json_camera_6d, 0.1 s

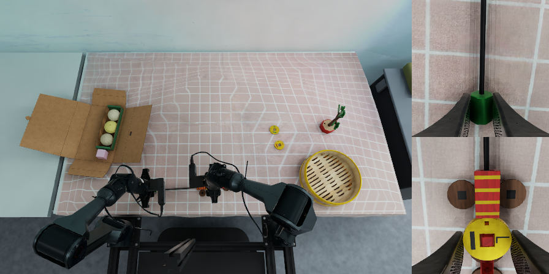R 23 198 980, -4 35 94, -6 -94 34, 41. L -211 215 981, 22 32 92, 6 94 -34, 19. Camera 1016, 0 -35 -94
{"right": {"position": [0.023, 0.198, 0.980], "rotation": [-0.997, 0.041, -0.063, -0.060, -0.937, 0.344], "gripper": 0.041}, "left": {"position": [-0.211, 0.215, 0.981], "rotation": [0.974, -0.135, -0.183, 0.065, 0.936, -0.345], "gripper": 0.019}}

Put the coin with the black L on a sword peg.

{"right": {"position": [0.024, 0.199, 0.981], "rotation": [-0.998, 0.036, -0.059, -0.054, -0.937, 0.346], "gripper": 0.028}, "left": {"position": [-0.216, 0.216, 0.981], "rotation": [0.976, -0.134, -0.173, 0.065, 0.933, -0.354], "gripper": 0.005}}
